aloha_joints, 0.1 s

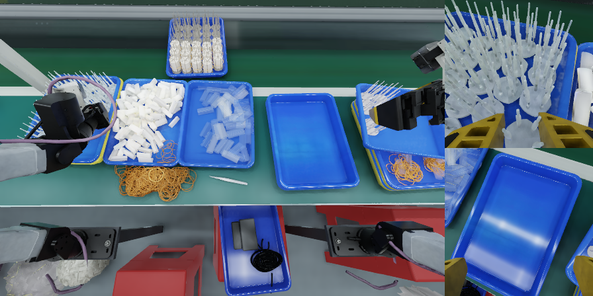R joints 1 70 78 -69 -19 -17, 274 -343 261, 44 33 -84, 42 -90 -13, 83. L joints -9 88 30 24 -24 -15, 383 408 86, 81 29 -51, 33 -94 -1, 27. Camera 58 10 576, 37 -1 -93, -1 -100 1
[-0.159, 1.544, 0.525, 0.417, -0.424, -0.261, 0.28, 0.016, 1.230, 1.356, -1.209, -0.328, -0.301, 0.88]

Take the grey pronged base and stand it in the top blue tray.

[-0.160, 1.494, 0.540, 0.355, -0.425, -0.262, 0.22, 0.016, 1.230, 1.356, -1.209, -0.328, -0.301, 0.88]
